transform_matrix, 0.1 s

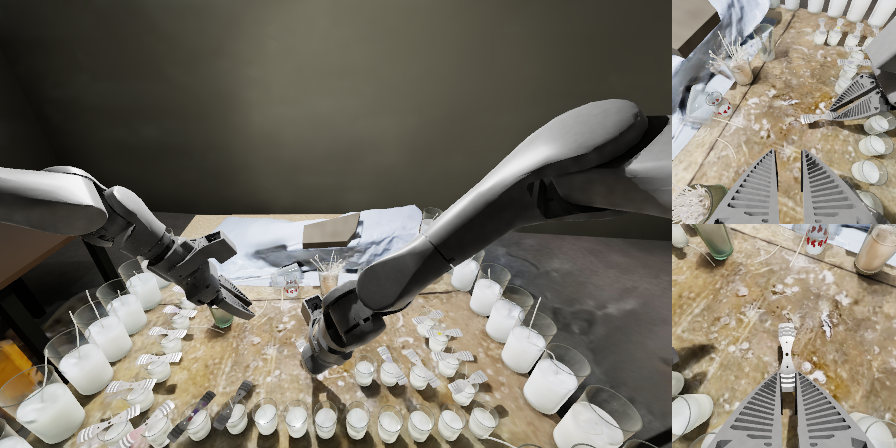R 446 67 59, 35 21 -91, 52 -86 0, 18. L 509 230 178, 21 -46 -86, -91 -42 0, 32. Base. Camera 46 25 678, 87 -1 -50, -1 -100 1
right matrix: 0.782 0.517 0.348 0.446 0.472 -0.856 0.211 0.067 0.407 0.000 -0.914 0.059; gripper: 0.018
left matrix: 0.364 -0.908 0.209 0.509 -0.784 -0.420 -0.457 0.230 0.502 0.003 -0.865 0.178; gripper: 0.032
base: 0.000 0.000 0.000

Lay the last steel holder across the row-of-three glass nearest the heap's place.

right matrix: 0.782 0.518 0.348 0.446 0.473 -0.856 0.211 0.067 0.407 0.000 -0.914 0.071; gripper: 0.017
left gripper: 0.033
